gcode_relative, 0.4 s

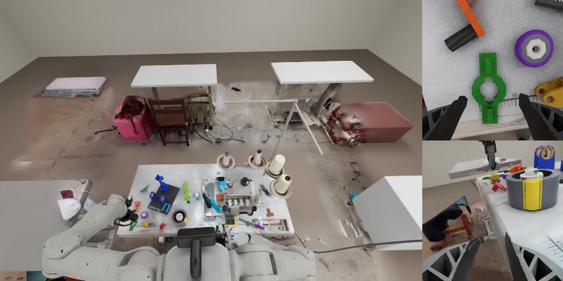R 194 22 34, 21 95 -25, 95 -26 -18, 31. L 309 458 48, 1 0 -100, -17 -99 0, 61. Camera -71 -56 1216, 66 -2 -75, -5 -100 -2

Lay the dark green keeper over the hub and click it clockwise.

T1 G91 G1 X0.0 Y0.0 Z0.0 A0.0 B0.0 C0.0 S30.4
T2 G91 G1 X0.5 Y2.1 Z-30.6 A0.0 B0.1 C0.0 S59.2
